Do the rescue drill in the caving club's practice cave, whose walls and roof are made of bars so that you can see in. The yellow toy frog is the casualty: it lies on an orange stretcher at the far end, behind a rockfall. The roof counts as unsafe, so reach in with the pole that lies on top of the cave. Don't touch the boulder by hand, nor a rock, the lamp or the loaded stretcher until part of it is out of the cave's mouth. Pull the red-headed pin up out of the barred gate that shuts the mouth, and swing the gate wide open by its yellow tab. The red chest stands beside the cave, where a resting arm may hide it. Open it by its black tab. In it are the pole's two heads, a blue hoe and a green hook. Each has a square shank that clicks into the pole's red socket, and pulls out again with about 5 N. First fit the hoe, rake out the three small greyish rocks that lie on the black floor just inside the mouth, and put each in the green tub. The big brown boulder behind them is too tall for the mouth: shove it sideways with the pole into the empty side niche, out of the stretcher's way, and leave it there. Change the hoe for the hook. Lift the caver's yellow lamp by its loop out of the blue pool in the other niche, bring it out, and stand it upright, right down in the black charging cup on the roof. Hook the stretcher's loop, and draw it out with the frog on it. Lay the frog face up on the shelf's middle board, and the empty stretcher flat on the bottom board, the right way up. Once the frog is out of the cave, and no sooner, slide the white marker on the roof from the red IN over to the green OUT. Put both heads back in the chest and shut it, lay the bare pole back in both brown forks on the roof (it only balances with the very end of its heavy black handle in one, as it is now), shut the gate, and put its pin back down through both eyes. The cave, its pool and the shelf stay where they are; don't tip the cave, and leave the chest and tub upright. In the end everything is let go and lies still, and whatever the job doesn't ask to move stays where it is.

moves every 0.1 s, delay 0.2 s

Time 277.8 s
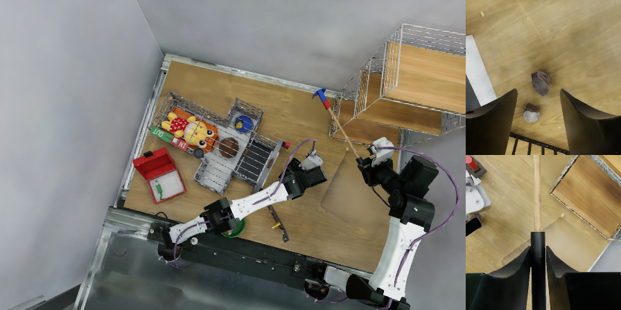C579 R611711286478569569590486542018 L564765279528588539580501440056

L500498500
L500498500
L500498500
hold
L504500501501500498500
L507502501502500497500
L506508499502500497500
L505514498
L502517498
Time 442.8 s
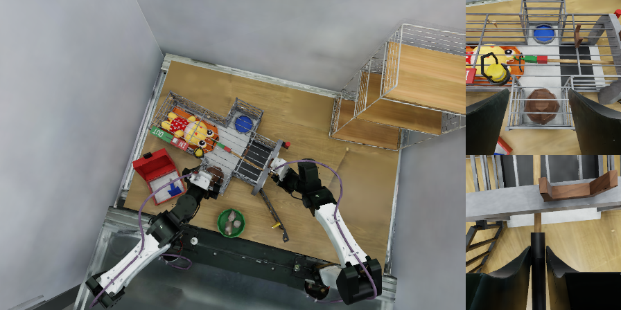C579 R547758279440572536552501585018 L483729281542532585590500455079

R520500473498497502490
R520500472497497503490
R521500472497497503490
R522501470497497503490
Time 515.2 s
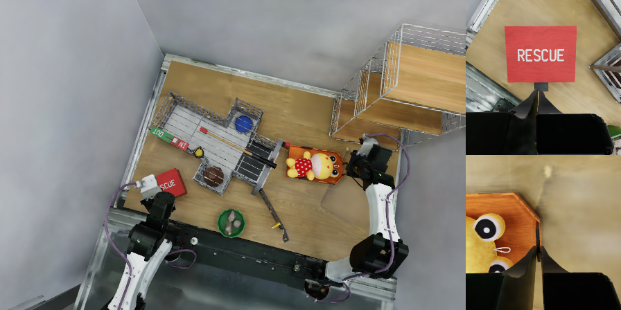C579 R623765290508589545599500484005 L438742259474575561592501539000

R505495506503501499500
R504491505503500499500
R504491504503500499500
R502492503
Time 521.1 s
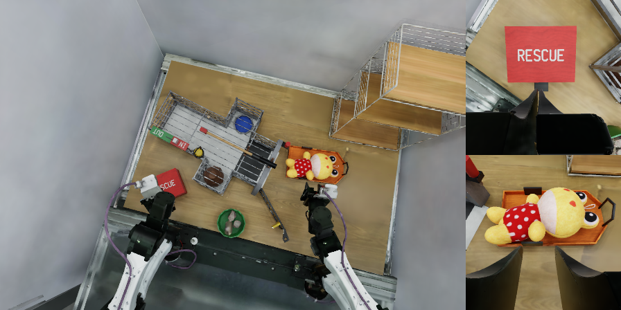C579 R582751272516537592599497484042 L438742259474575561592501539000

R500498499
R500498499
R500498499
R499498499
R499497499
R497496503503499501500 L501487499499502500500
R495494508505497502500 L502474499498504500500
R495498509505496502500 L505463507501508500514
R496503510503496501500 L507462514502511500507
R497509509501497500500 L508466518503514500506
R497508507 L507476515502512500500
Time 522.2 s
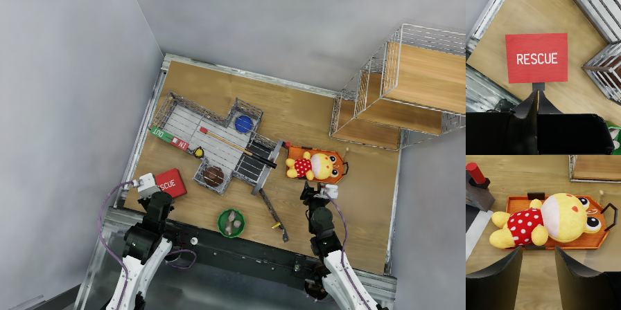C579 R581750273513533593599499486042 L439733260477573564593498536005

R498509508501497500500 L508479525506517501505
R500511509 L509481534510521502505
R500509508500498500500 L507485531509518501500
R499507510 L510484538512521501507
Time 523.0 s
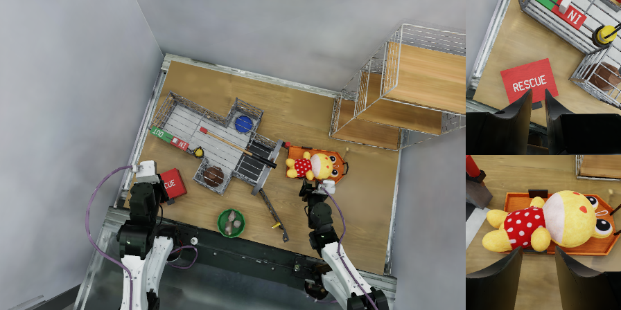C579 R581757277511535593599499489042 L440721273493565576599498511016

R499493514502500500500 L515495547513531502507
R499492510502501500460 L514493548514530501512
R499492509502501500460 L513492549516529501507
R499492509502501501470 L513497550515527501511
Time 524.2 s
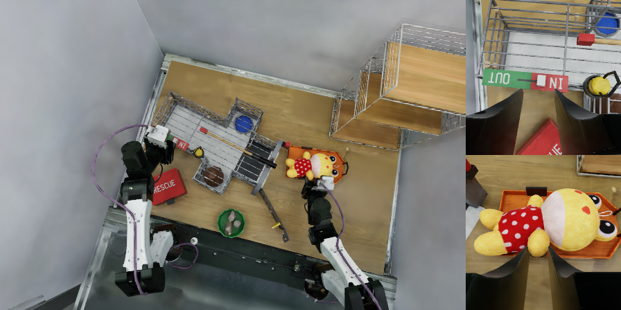C579 R582759279511537592599498489023 L446730309532553579593501462040

R500470499 L501501503
R499464501501500500490 L501502502
R499465502 L501503501
R499473501501500500490 L501503501
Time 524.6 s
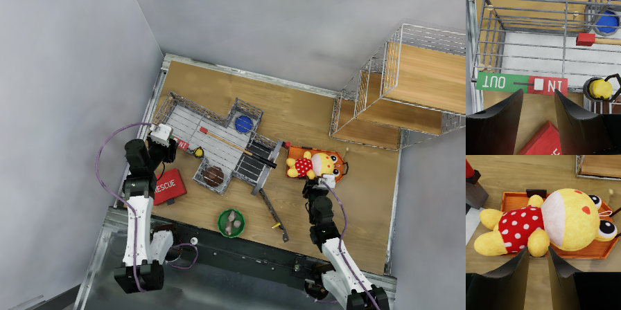C579 R582755280511539591599497489023 L447731310532553578592500462040

R499479501 L501503500
R500482501 L501503500
R500481502501501500490 L501503500
R500480502 L501503500
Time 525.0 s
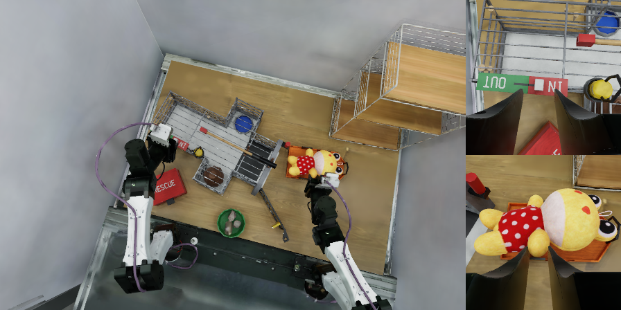C579 R582748280511538592599498489023 L447731310532553579592501462040

R501479502 L501503500
R501478503503501501490 L501503500
R501478503503501501490 L501502500
R501481503503501501490
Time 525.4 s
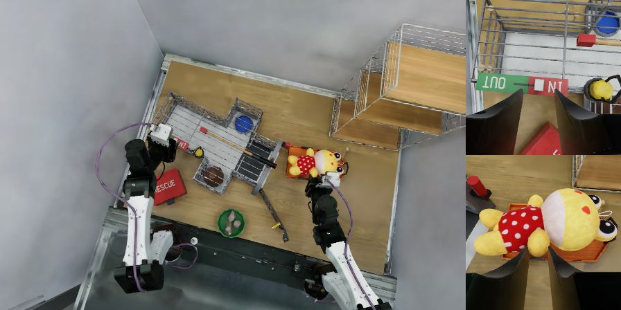C579 R582746280511539592599497489023 L447732310532553579593500462040

R501484502503501500490
R501486502
R501487502
R501487502
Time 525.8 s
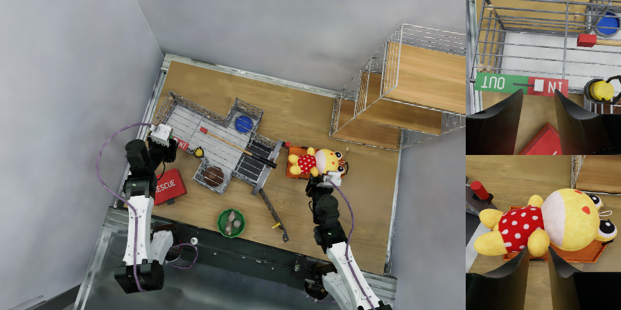C579 R582744281511538592599498489023 L447732310532552579593500462040

R501487502
R501486502
R501487502
R501487502
R501489502
R501489502
R501489502
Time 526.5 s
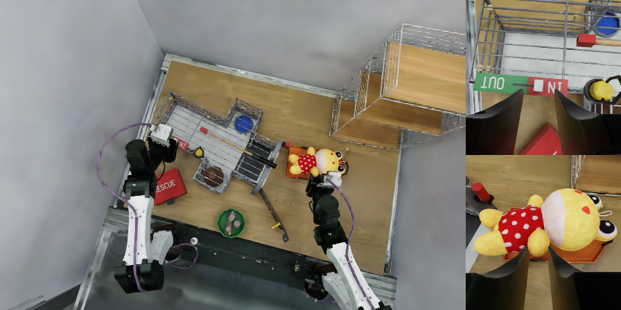C579 R582744281511538592599498489023 L447732310532552579593500462040

R501489502
R501489502
R501489502
R501490502
R501494501
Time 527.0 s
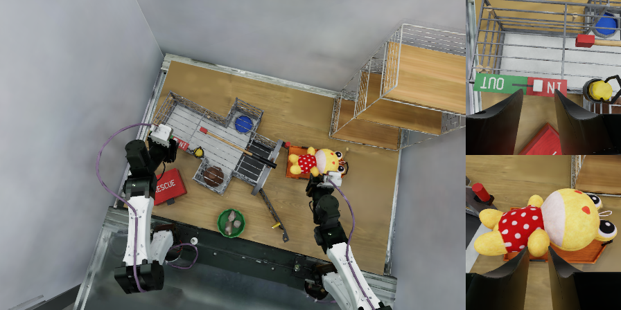C579 R582743281511538592599498489023 L447732310533552579592500462040

hold
R501502499
R501503499
R500502499
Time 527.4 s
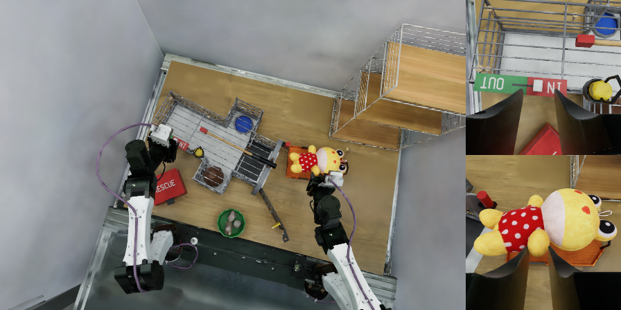C579 R582740281511536593599498489023 L447732310533552579592500462040

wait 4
L500502503
L500503506501500501500
L500508508
L500512510
L500513509
L500512509
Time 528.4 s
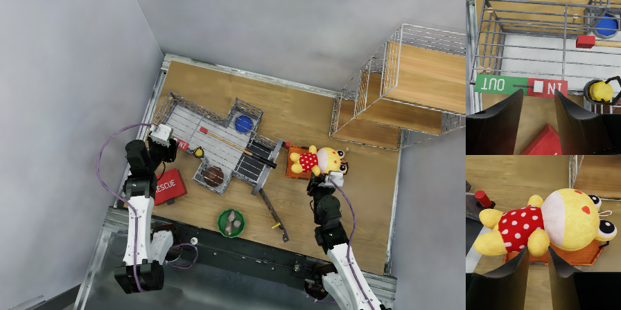C579 R582741281512536593599498488023 L447732310533551579592500462040

L500510508
L501509508
L501510507
L502511506
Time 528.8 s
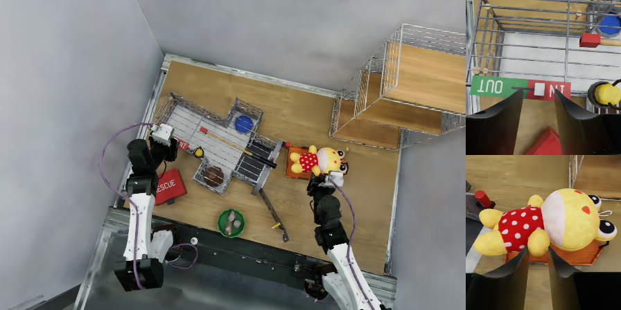C579 R582741281512536593599498488023 L447735312533552579592500462040

L501511506499499500500
L501509506
L500506506
L500504505
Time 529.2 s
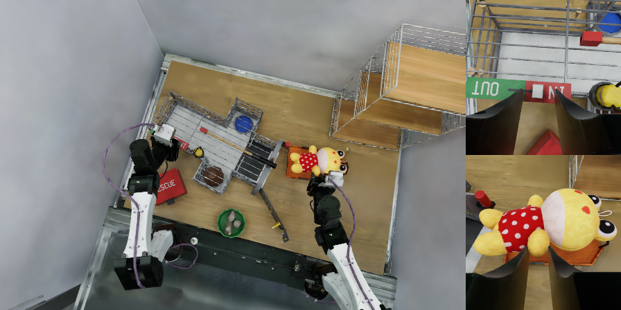C579 R582741281512536593599498488023 L448738312534551579592500461040

L499503504
L499503503
L499504503
L499504503
L499504503
L499504503
L499503503
L499503503
L499503502
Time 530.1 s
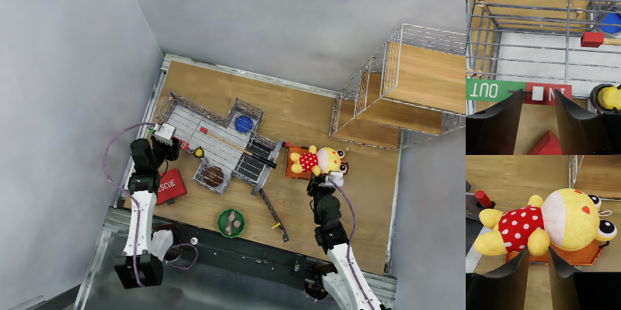C579 R582741281512536593599498488023 L448739313534551579592499461040

L499502502
L499501502
L499501501
L499502501
L499502501
L499502501
L499502501
L499501501
L499501501
hold
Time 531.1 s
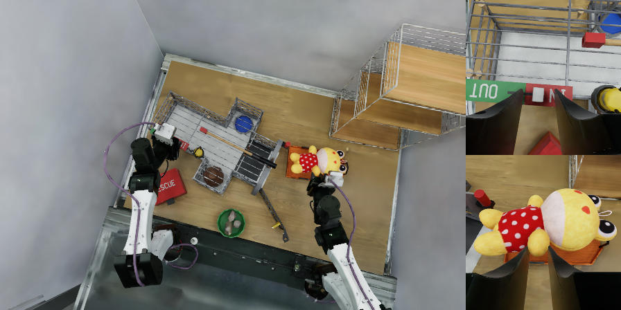C579 R582741281512536593599498488023 L448739313533552579592499461040

hold
hold
R507495499498501500490 L499500501500500500460
R514489498497503499490 L500500500500500500460
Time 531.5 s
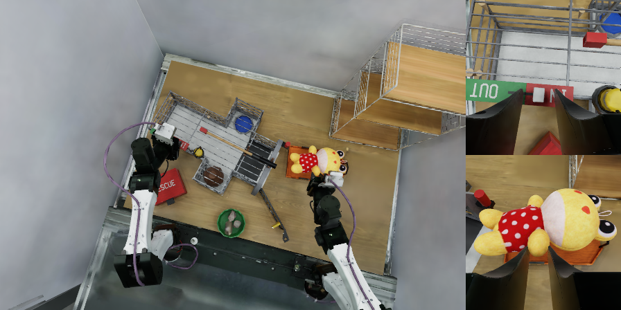C579 R582741281512536593599498488023 L448739314533552579592499462040

R521477499497504499490 L500500500500500500472
R526463502500505499490 L499499500500500500486
R523457505503504499490 L499499500500500500486
R522456504503503500490 L500499500500500500486
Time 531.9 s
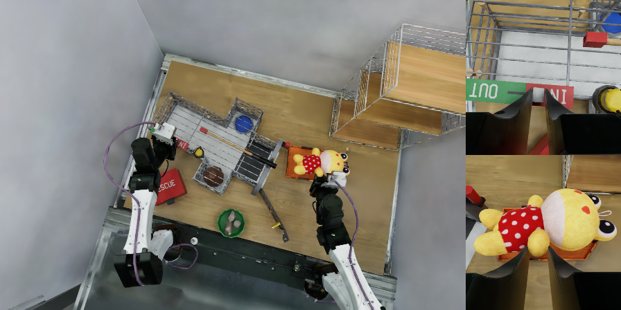C579 R587740280516539591599496484023 L448740314533552579592499462015

R521459503502503500490
R520461503502503500490
R521458504503503499490 L498498502
R522456504503503499490 L496498503501501500490
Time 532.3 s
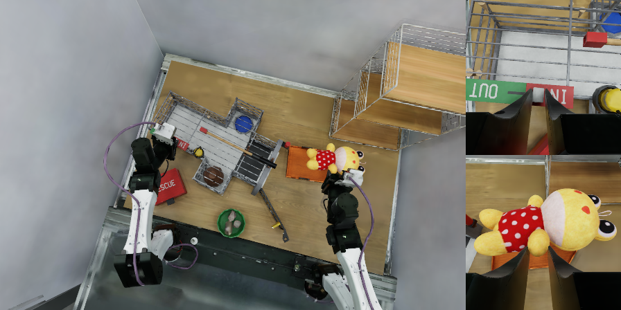C579 R595729281523536590597497476023 L448740314533552579592499462015

R521458504503502499490 L495497503
R523457505503502499490 L492497505
R523461506502502500490 L489496507
R520468506 L488496508
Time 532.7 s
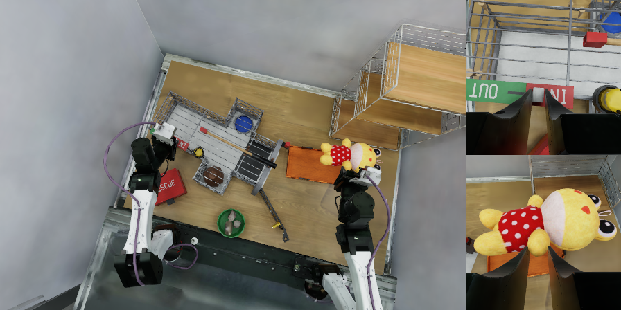C579 R603717282530532590595497470023 L448740314533552579592500462015

R522469508500500500490 L486496508
R523471508500500500490 L486497508
R519476507 L488497508
R522474508 L487497508
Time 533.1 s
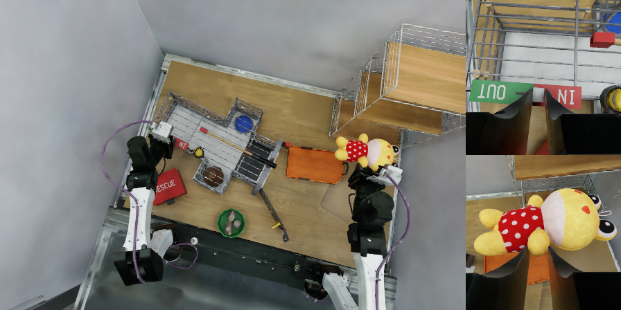C579 R611706284534528590594498465023 L445740315533552579592500461015

R525474509500497500490 L486497508
R521479509500496500490 L488497507
R524480509500496500490 L487497507
R525481509500495500490 L486498507
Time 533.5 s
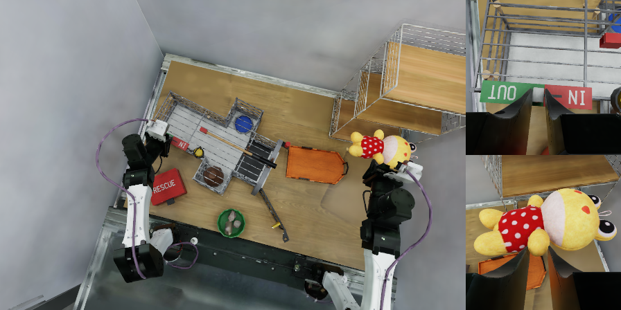C579 R620699285538527589592499461023 L442740317533551579592500461015

R521482510500495500490 L487498507
R525481515501497500490 L491498505
R524482520501497500490 L493499504499499501490
R521484529502497499490 L492499505
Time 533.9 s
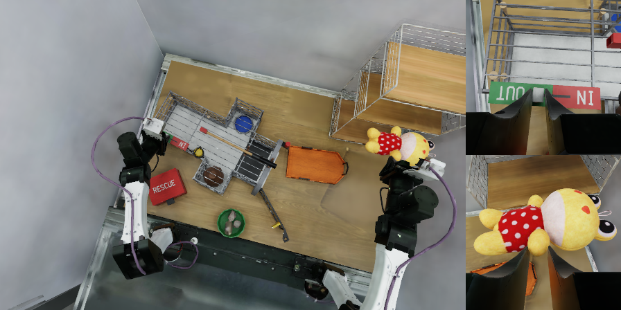C579 R630694286539527588591499460023 L440740318535551579592499460015

R519488533 L492499505
R511493535501498499490 L492499505
R507492537502498499490 L492499504
R506490538502498499490 L492499505500498501520
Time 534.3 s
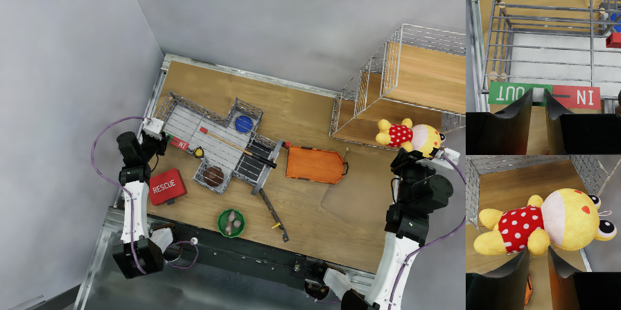C579 R637692292540527588591499459023 L440740318535551578591499460015

R506490537503498499490 L492499505500498501520
R505491538502499499490 L492499505500498501518
R504494537 L494494504
R505494537 L494489500500499500500
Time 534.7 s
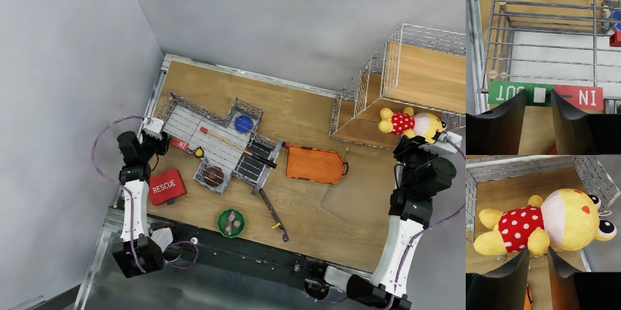C579 R641693302539527588591499459023 L439741318535552578592499460031

R504496536 L495486498499499500500
R504497533 L495479496
R503498530 L496473495
R500498521 L496476495
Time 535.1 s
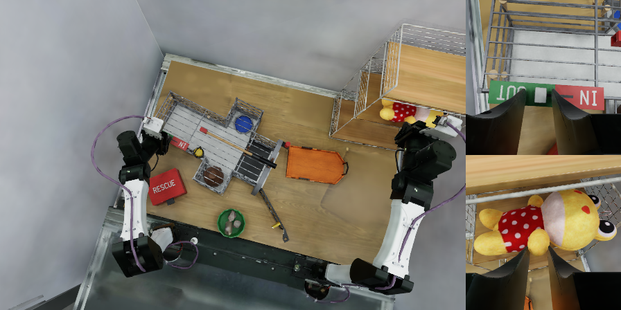C579 R644693315540526588591498459023 L439741318534553577592498460033

R499499516 L497475492
R499500513501499500490 L498475489503499501500
R499498514 L498474489504499501500
R499501514 L497476492504499501500
